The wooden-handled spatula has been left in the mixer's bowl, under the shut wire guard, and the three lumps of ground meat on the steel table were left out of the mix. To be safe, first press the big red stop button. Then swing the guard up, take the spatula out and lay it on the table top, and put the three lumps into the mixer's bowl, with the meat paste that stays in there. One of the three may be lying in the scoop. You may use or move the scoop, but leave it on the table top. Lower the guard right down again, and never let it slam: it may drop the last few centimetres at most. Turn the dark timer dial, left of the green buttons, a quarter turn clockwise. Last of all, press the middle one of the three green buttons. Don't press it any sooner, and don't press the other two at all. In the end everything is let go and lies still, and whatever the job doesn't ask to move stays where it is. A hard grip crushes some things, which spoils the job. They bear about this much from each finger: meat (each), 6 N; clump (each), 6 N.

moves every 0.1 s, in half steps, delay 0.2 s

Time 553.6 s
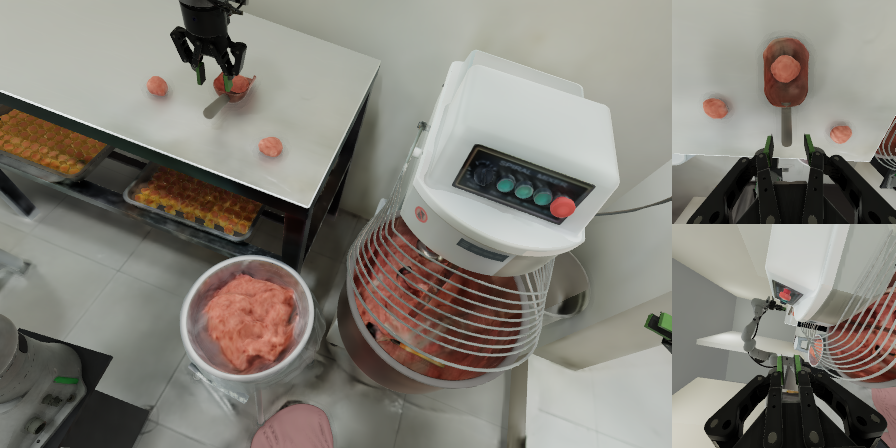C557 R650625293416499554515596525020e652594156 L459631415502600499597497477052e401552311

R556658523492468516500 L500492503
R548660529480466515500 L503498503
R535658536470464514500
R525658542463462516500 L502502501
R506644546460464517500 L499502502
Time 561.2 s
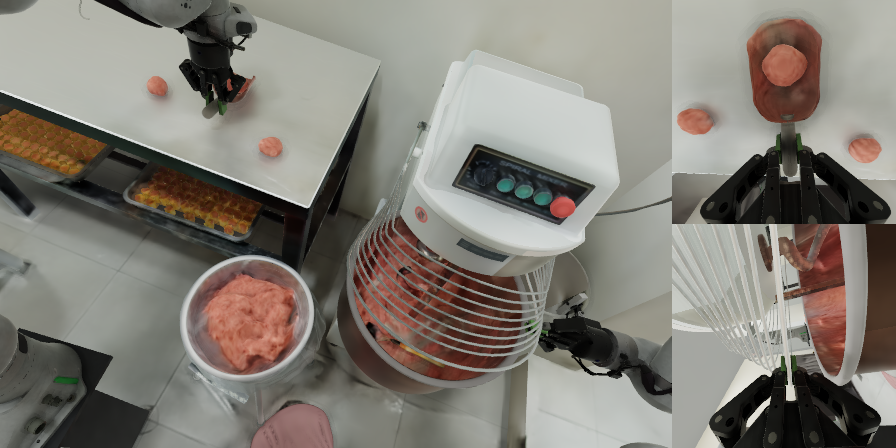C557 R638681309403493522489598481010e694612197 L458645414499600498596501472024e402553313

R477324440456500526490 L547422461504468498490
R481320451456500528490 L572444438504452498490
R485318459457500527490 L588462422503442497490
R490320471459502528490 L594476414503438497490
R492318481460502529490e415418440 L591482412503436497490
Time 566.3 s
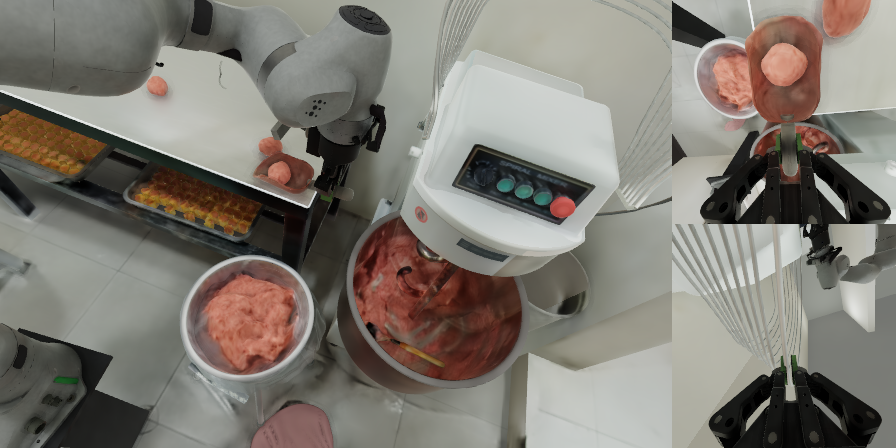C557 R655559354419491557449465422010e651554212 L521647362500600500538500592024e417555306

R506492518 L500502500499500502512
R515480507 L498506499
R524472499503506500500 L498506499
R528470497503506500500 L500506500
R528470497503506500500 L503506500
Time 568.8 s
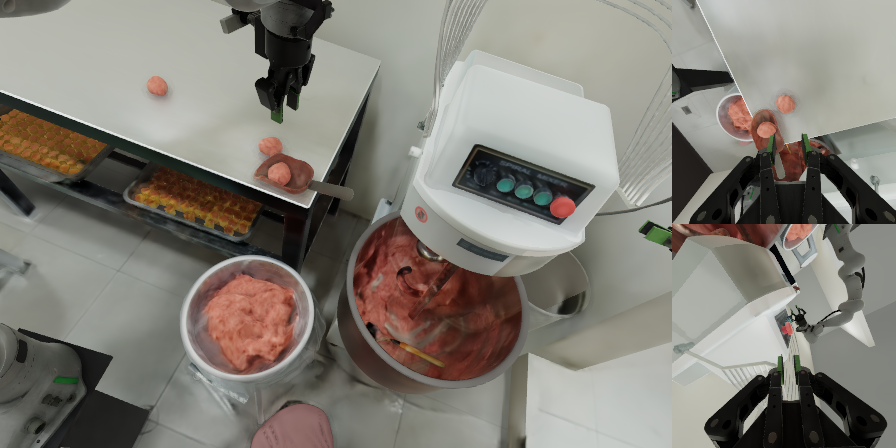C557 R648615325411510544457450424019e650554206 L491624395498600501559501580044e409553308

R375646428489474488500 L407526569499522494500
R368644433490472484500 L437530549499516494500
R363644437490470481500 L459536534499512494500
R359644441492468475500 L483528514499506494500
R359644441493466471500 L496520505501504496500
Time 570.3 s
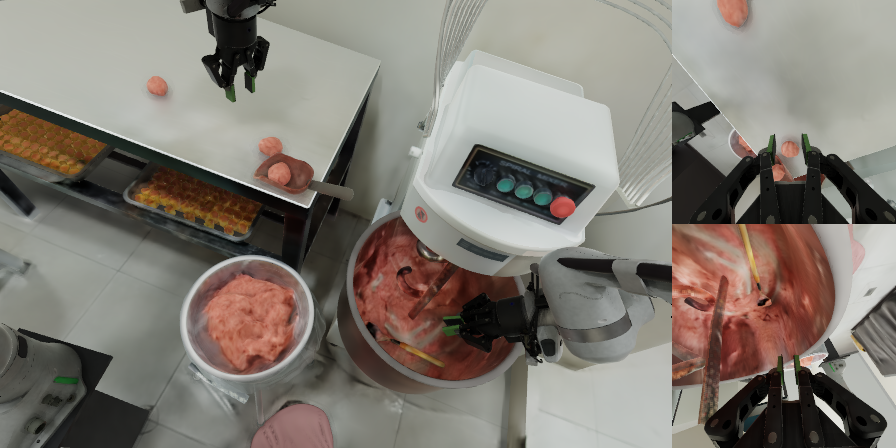C557 R591694310444583507468487406019e625549235 L472631410500600500571500571044e405553312

R501636508521444427500
R518640525520444426500 L502502501
R540650533515442432500e268626594 L503504503
R558658540509440435500e284654592 L503502503
R572656536503438446500 L503502503
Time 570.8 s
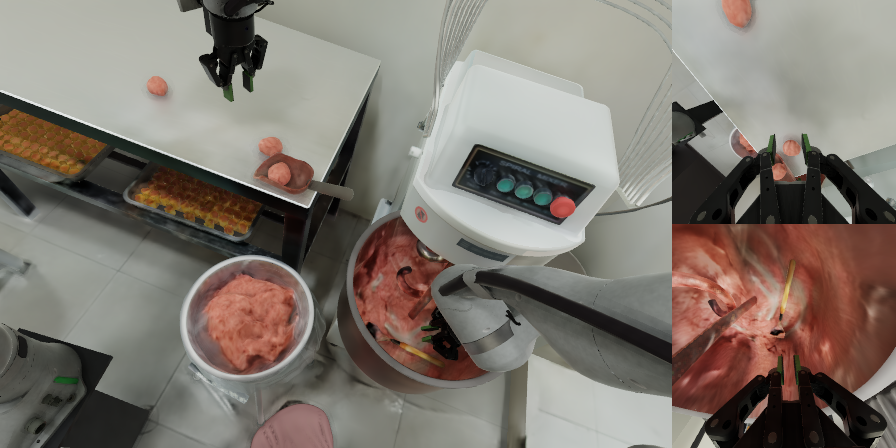C557 R591717312486598511498511401019e592559251 L471630410500600500571500571044e404553310

R577650532500438456500 L503502503
R567626522496442471500 L503502503
R557604516494448482500 L503502503
R538578508492456494500 L503502503
R523558503492462501500 L503502503
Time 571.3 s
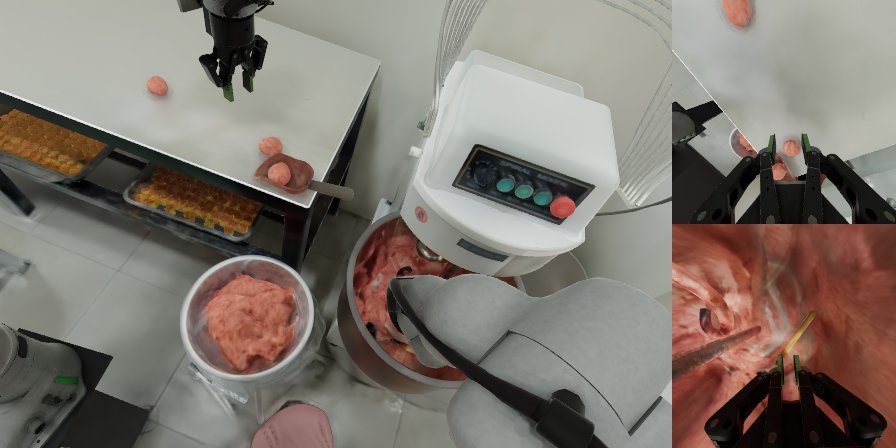C557 R606743316513598512536506407019e564584264 L471631410500600500571500571044e404553310

R507530504495474506500 L503502503
R496510505497484510500 L503502503
R486496504498490512500e516484508 L503502503
R483490502498492512500
R482490500498494512500
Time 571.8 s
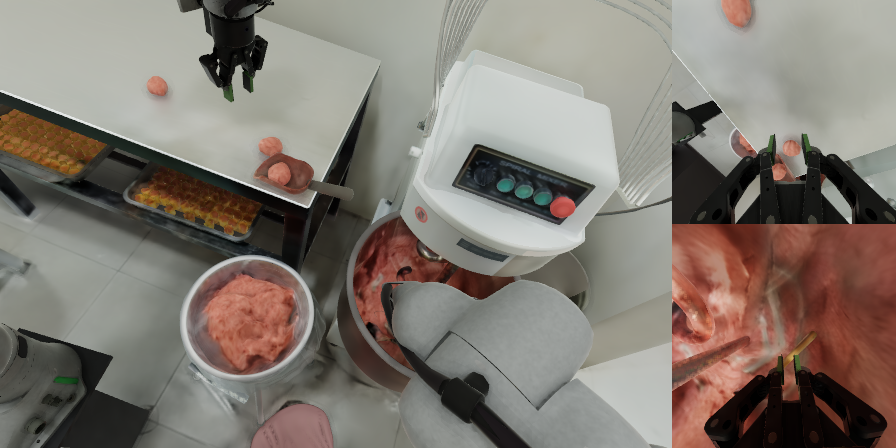C557 R611751317516598510548501412019e559596268 L472631410500600500571500571044e404553310

R483490496498494512500
R483490496500496510500 L502496501
R487488497499498507500 L500496503
R491488495 L500496503
R495490493
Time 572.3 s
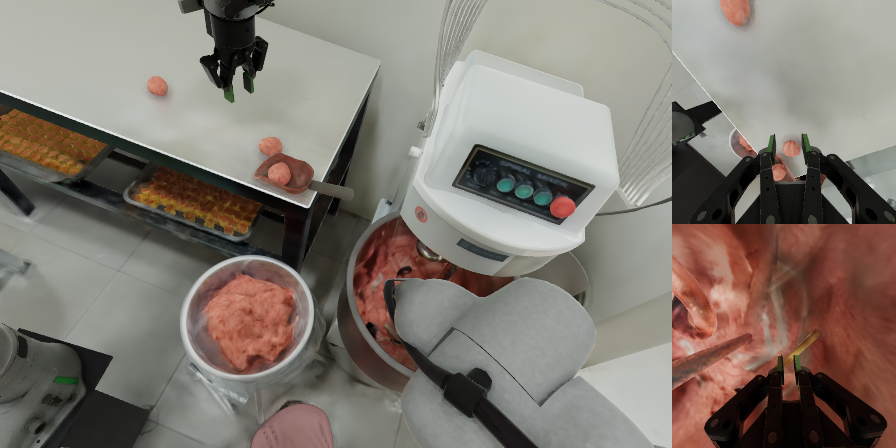C557 R610751318512599510550503414019e560596269 L472631410500600500571500571044e405553311

R499494489
R502498488
R503500490
R502502494
R500504497
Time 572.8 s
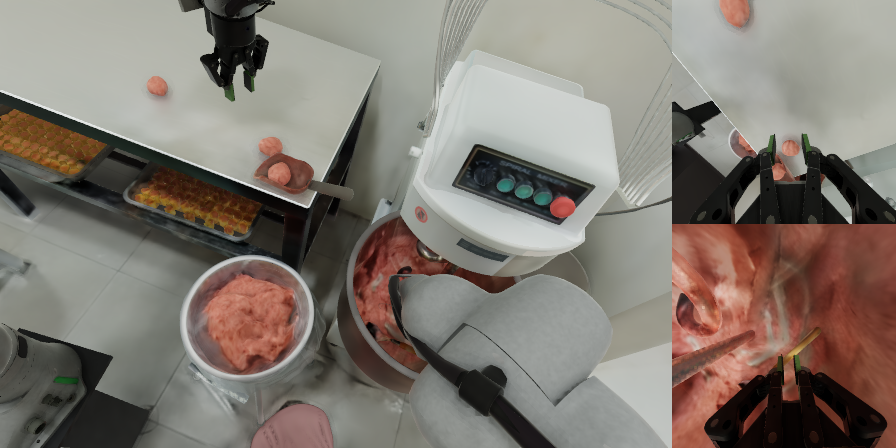C557 R609750317510599510550504413019e561593269 L472631410500600500571499571044e405553311

hold
hold
hold
hold
hold
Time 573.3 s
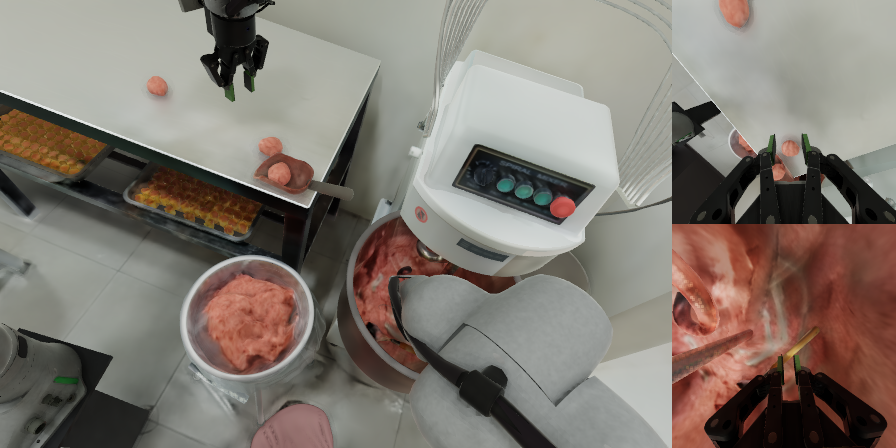C557 R609750317510599510550503414019e561593268 L472631410500600500571500571044e405553311

hold
R489484491505510494516
R478468479512518489516
R463446469512506482516
R449430458511492478500
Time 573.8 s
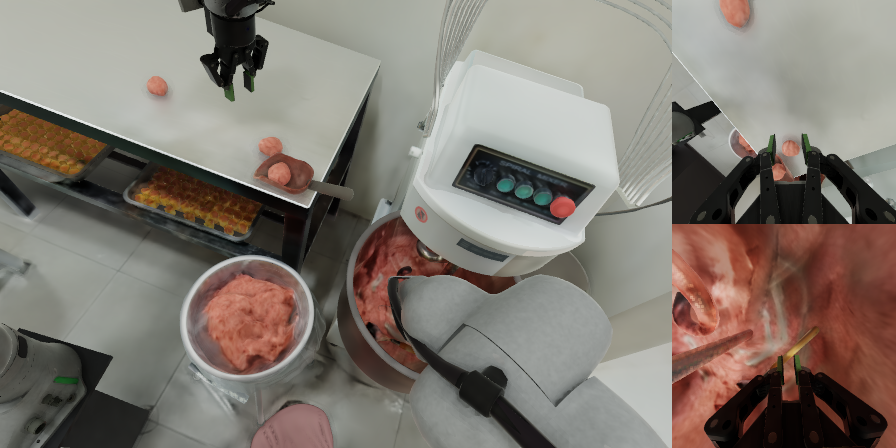C557 R609749317513599511548503412033e560592266 L472631410500600500571500571044e405553311

R447430457503466477500
R455434460497446479500
R471448469488432480500
R486460476484422482500
R497472482480418483500
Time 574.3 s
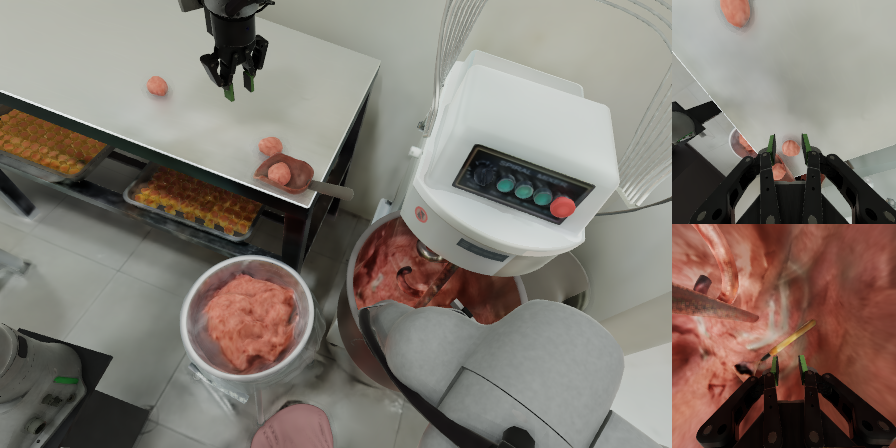C557 R599740311523596517567496426035e557587256 L472631410500600500571500571044e405553311

R502480488477414484500
R505486494476414485500e513482497
R505492494475414487500e513484503
R505496494472414490500
R507500495471414491500
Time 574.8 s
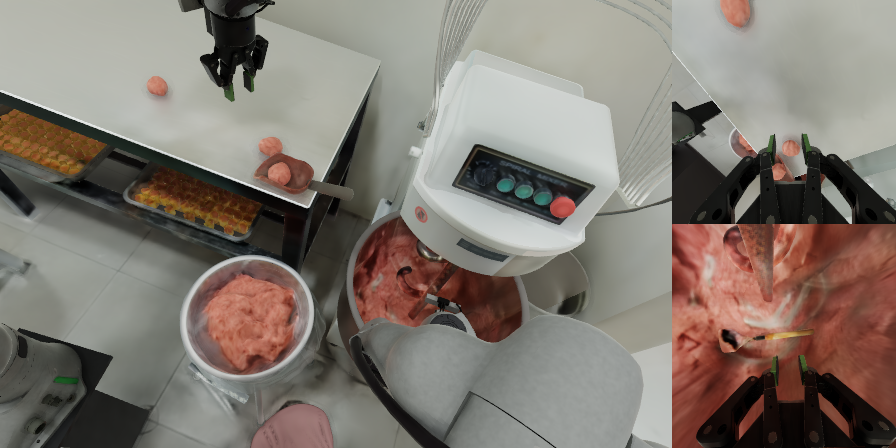C557 R598738309525595516594479474035e556584252 L472631410500600500571500571044e405553311

R508506496471414494500
R511508496470414496500
R514514499468416497500
R513520500469416500500
R516526503469418503500e540500564
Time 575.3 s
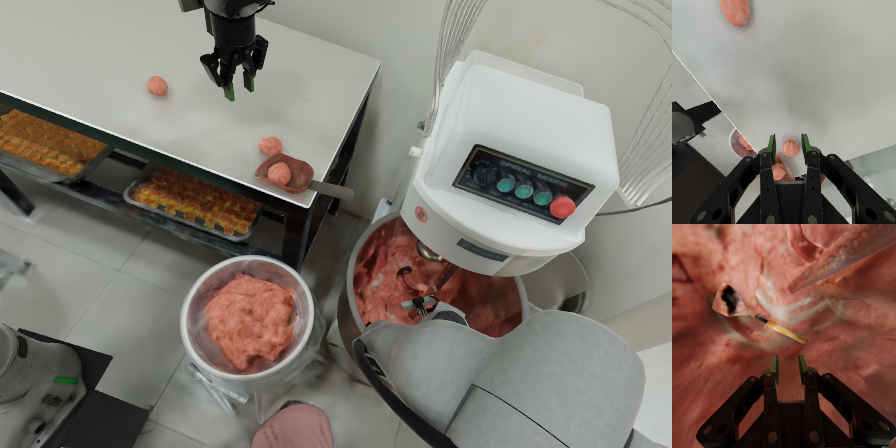C557 R600739308524596511590474534035e558584255 L472631410500600500571500571044e405553311

R518532507471418507500e544506572
R521540515474426512500
R526546522478434518500
R534556525482444522500
R539566525485450524500
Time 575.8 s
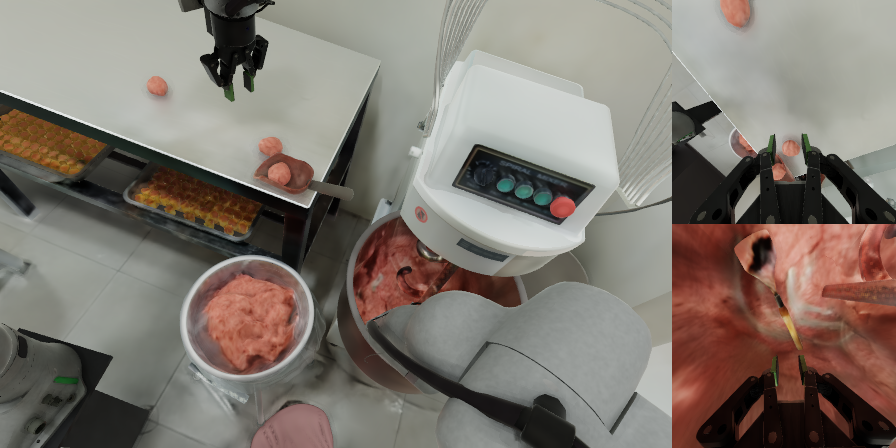C557 R604744306517598503560487579035e564585265 L472631410500600500571500571044e405553311

R539568522492460519500e533556576
R539568522497468516500
R524554518501482508500
R509540515502492504500
R500528513
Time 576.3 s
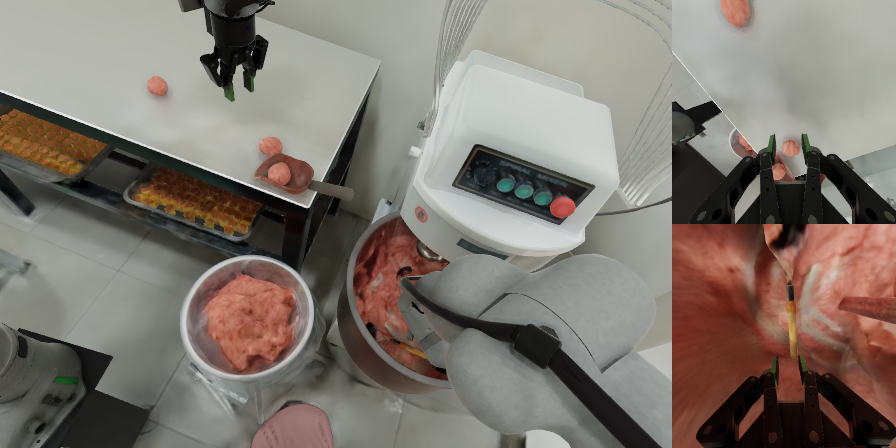C557 R612752308504600498537500593035e571588275 L472631410500600500571500571044e405553311

R493520512
R494516511
R498514509
R502514507
R505512504
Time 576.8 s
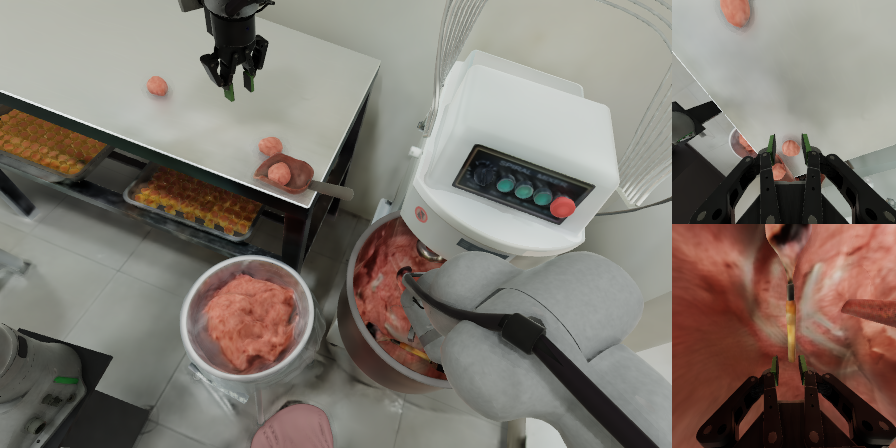C557 R611754309503600499536500593036e571591278 L472631410500600500571500571044e405553311

R503508503
hold
hold
R497496500
R498496499
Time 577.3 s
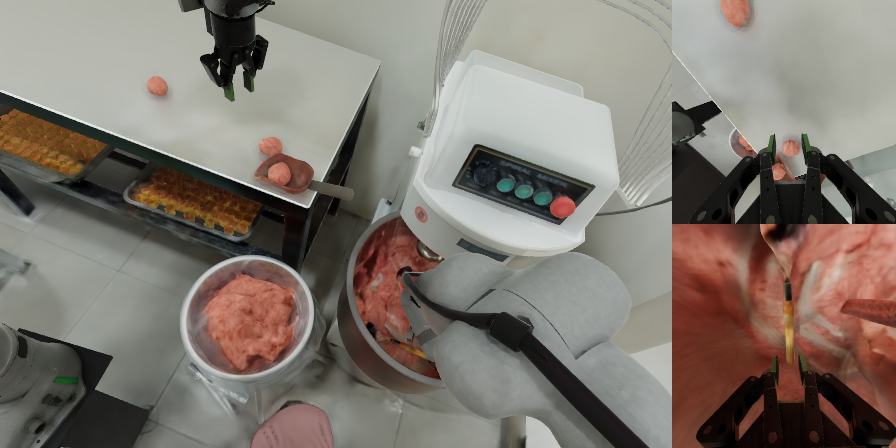C557 R612756310504600499536499593036e570594278 L472631410500600500571500571044e405553311

R498496499
R498496499
R498496499
R498496499
R498496499
R498496499
R500520500500500503500
R499542502499500504500
R502562504498500506500
R508578506
R513580506497500503500
R515578504
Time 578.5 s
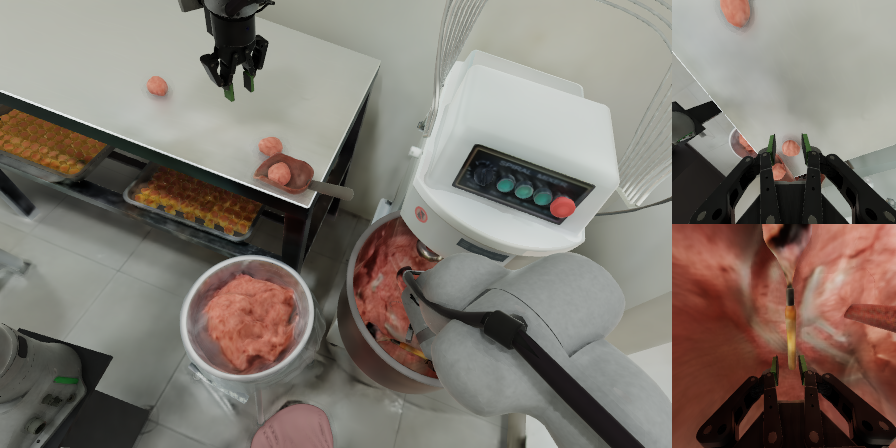C557 R610760310500600499536501593036e570597280 L472631410500600500571500571044e405553311

R513558503
R510538503
R507522504
R505514504
R504510501
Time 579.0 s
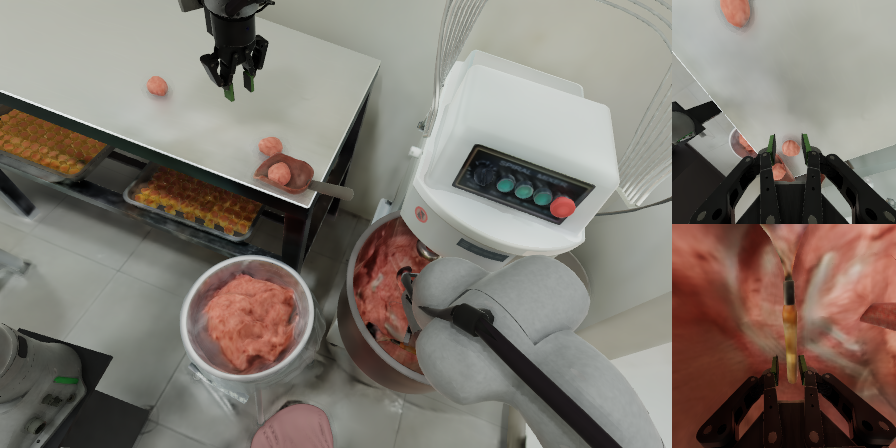C557 R611769310499600499536502593036e570605283 L472631410500600500571500571044e405553311

R506508499
R506506499
R504502498
hold
hold
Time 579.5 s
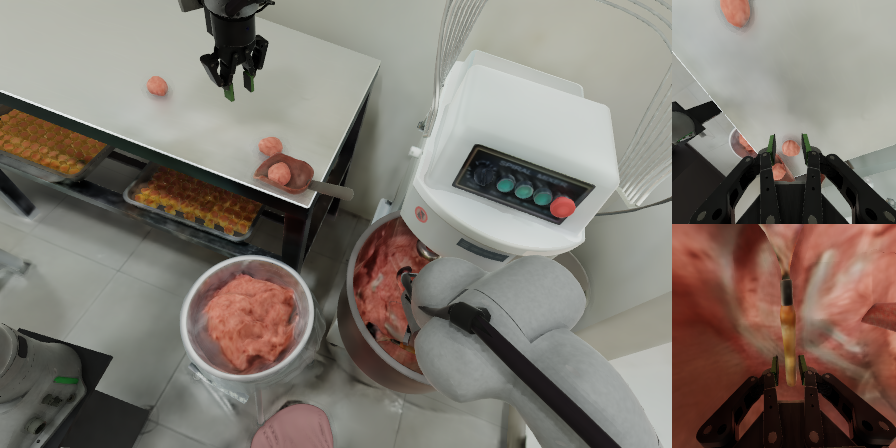C557 R611770311499600498537502593036e570606284 L472631410500600500571500571044e405553311

hold
hold
R502498501500498500464
R502498501500500500464
R502498501500500500465
R502498501500500500481
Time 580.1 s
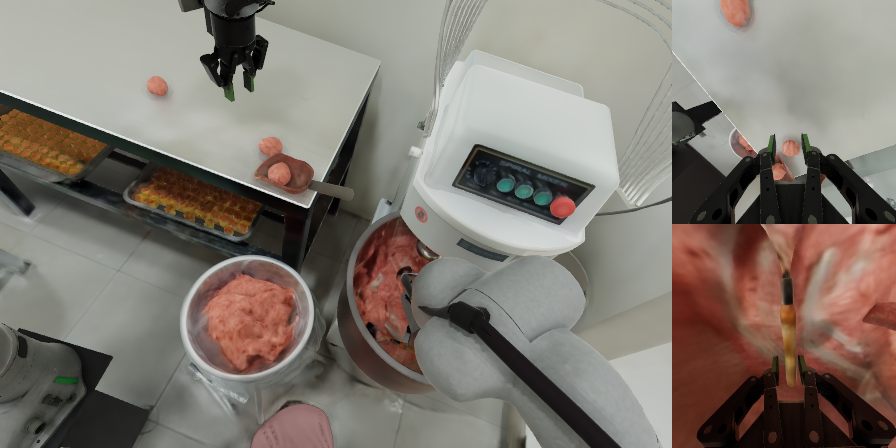C557 R611770310499600498536502593019e570606284 L472631410500600500571500571044e405553311

R502498501500500500481
R502498501500500500481
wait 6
R500486500
R500474500501500498490
R496452502502498494490
R492430501504498493490
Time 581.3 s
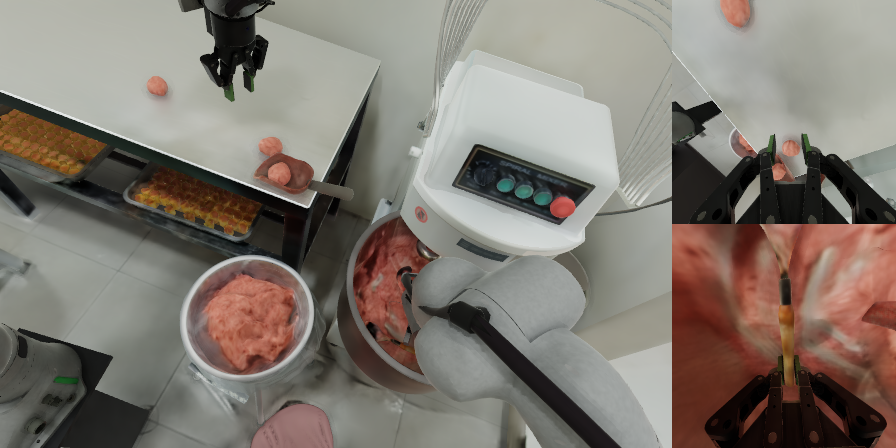C557 R612770311500600499536501593019e570605283 L472631410500600500571500571044e405553311

R484396497507496488490
R475370492510496482490
R465340486515500479490
R456324484519502477490
R451324478520508485490
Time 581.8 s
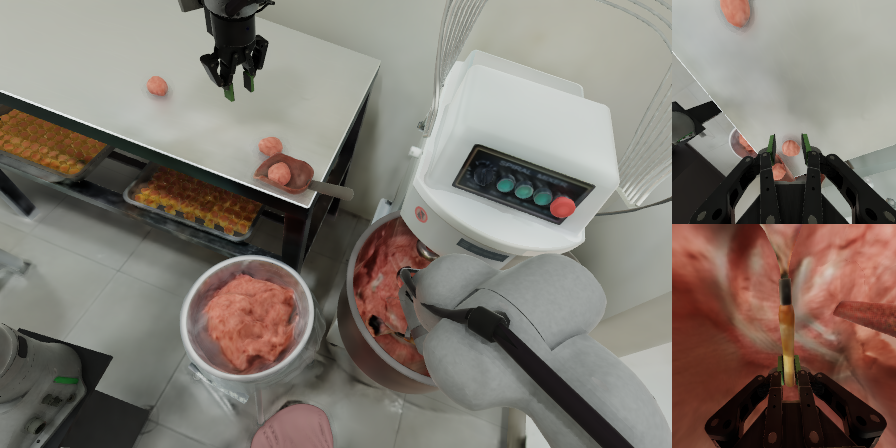C557 R613756315511599506534490593019e570595278 L472631410500600500571500571044e405553311

R449332474522514492490
R450352469520520504490
R456368469517524511490
R452374471518530522490
R446374474519536534490e618380413
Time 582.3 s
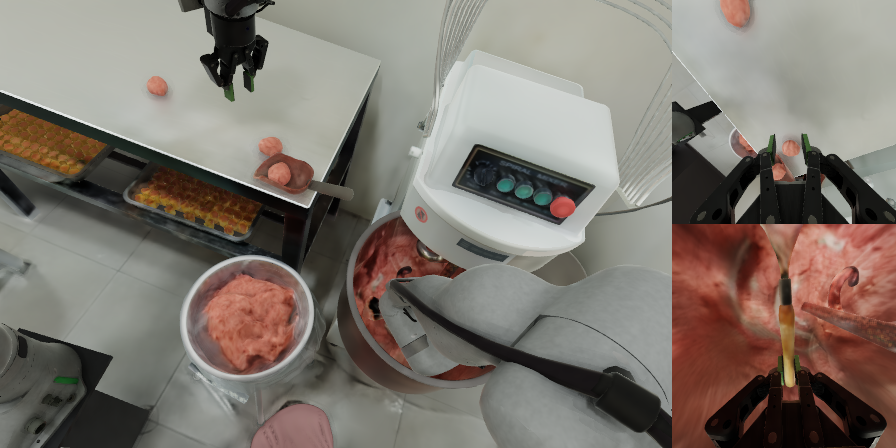C557 R605728315521596520541473587019e575573263 L472631410500600500571500571044e405553311

R429366483520540548490e631380391
R412356484523540557490e637386364
R387356490519528562490e639398350
R374360489516514565490e635416342
R361372492509492562490
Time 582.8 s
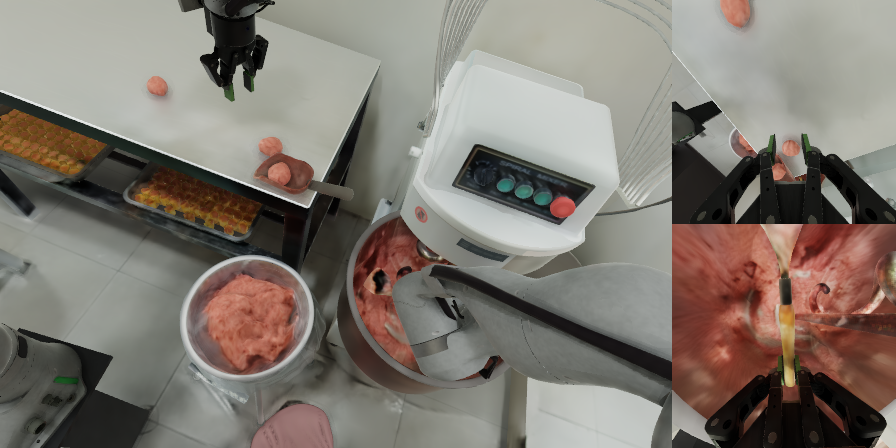C557 R593707315504596529566476571019e594556251 L472631410500600500571500571044e405553311

R356384493504476555490
R352396494499464548490
R351402502498456543490
R354404514495456537490
R355404525492456532490
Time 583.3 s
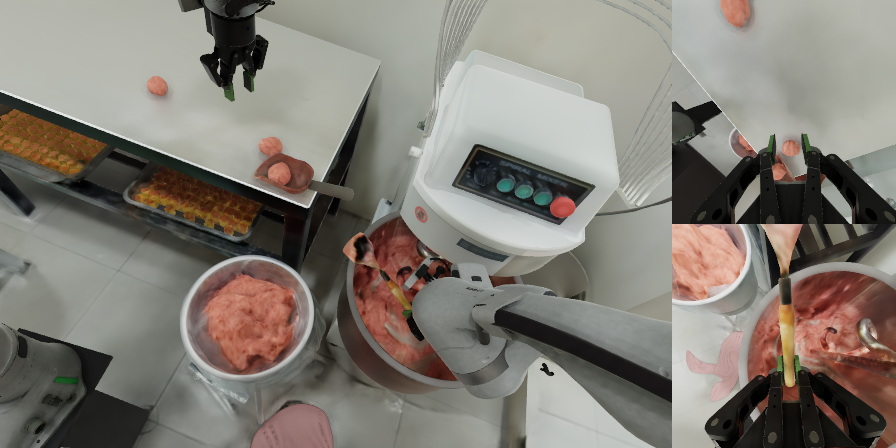C557 R567686318469589532561493579019e610547232 L472631410500600500571500571044e405553311

R356400534488464527490
R360396541484470523490
R368390541478486521490
R375386542472496516490
R386386544465512510490
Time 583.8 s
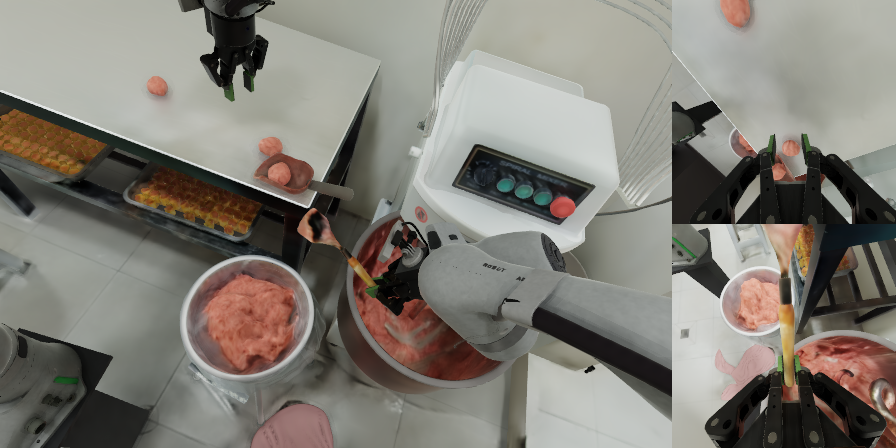C557 R542667324448583518541506591019e614546228 L472631410500600500571500571044e405553311

R394388547461522507490
R404396553457534501490
R410404558456540497490
R420414572452546492490
R426422584452548489490
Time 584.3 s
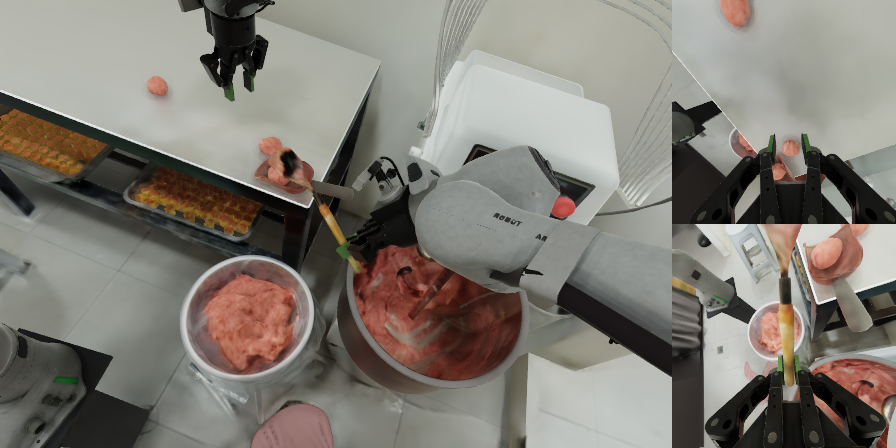C557 R525642333444582509553527580019e612547231 L472631410500600500571500571044e405553311

R436440603456550484490
R445456618458548481490
R454478628464548478490
R462494637468548476490
R471512645473552473490
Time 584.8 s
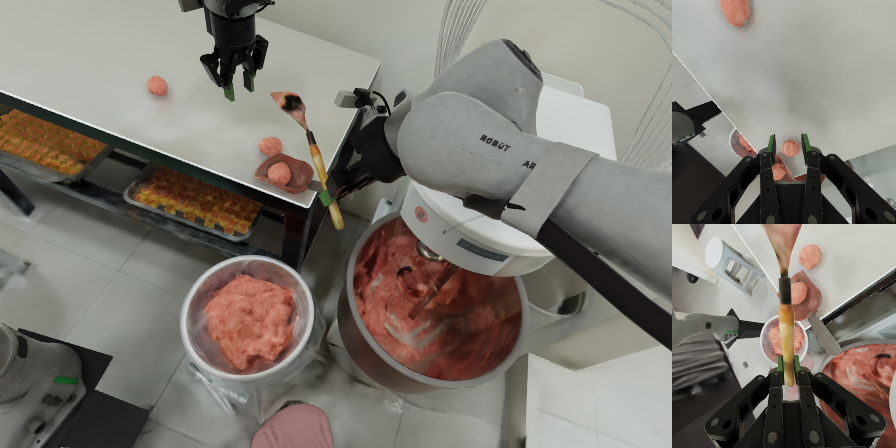C557 R518627350452588505577539551019e605551243 L472631410500600500571500571044e405553311

R477524647479554469490
R485538648487560466490
R487548645492562462490
R487562632498562462490
R488572622501560462490
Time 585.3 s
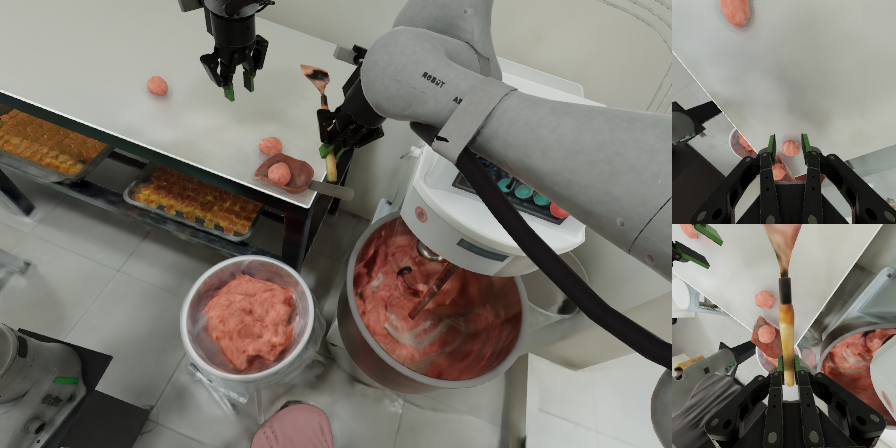C557 R519629377470595510595528515019e593563263 L472631410500600500571500571044e405553311

R485582599500550466490
R485586581499542470490
R483576556497528479490
R481564536497520485490
R481548520498512490490
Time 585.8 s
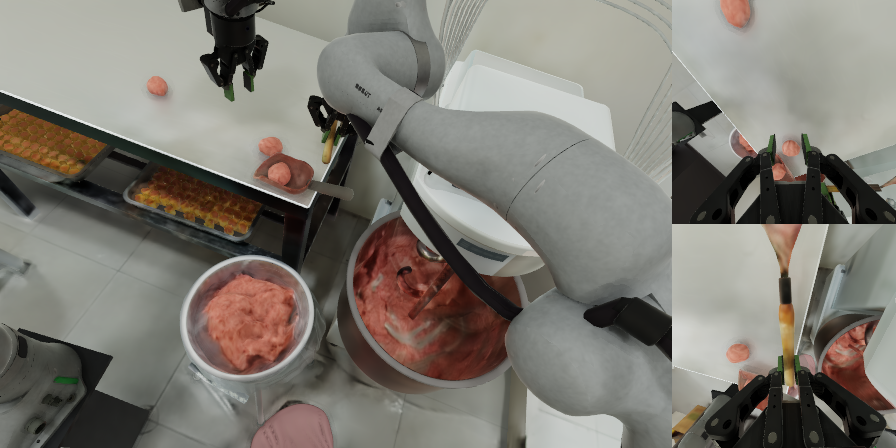C557 R522642395491599514598511485019e583581278 L472631410500600500571500571044e405553311

R482536509498510493490
R486530501497506495490
R487530497494506495490
R485524493495504496490
R482520493497504497490e488532511
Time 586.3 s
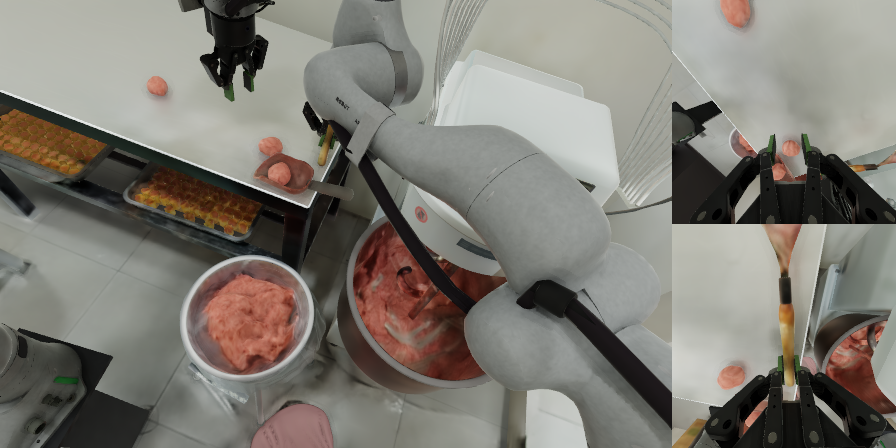C557 R521649399494599513598508481019e580591283 L472631410500600500571500571044e405553311

R479518491
R480516489
R480516489
R480516489
R480516489
R483514489
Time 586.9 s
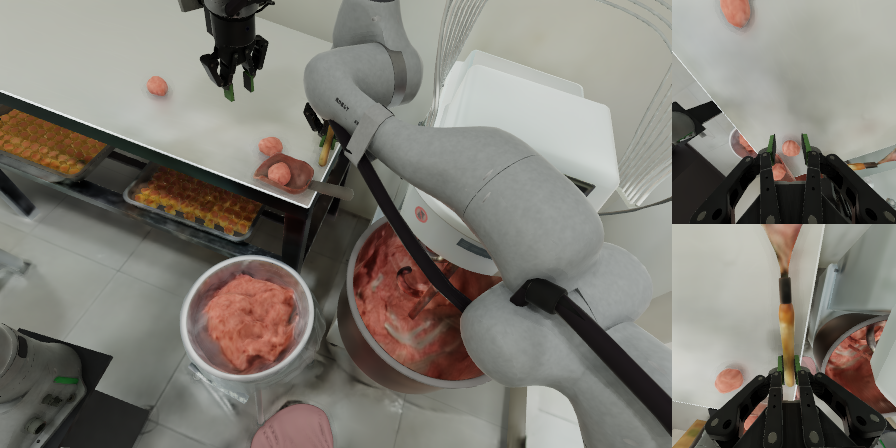C557 R521650400494599513598508480019e579593284 L472631410500600500571500571044e405553311

R488514493
R494510495
R500508497
R501506498
R501504498
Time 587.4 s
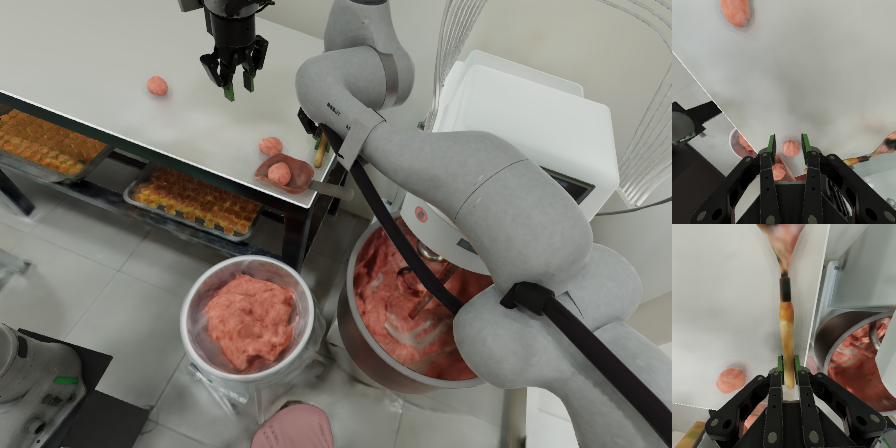C557 R519651399496599513598507479019e578594285 L472631410500600500571500571044e405553311

hold
hold
hold
hold
R501490496501498498531
R499478492504498498531
